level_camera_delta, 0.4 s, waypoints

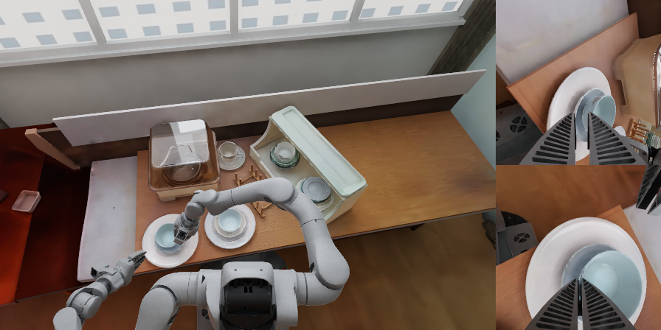R -280 1342 462, -36 93 -10, -89 -31 32, 2. L -417 1297 376, 25 70 67, 22 -71 66, 18. Camera 1414, 2 84 55, 100 -3 0

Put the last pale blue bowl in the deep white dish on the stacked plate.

R501503497499500500498 L500500500500500500502
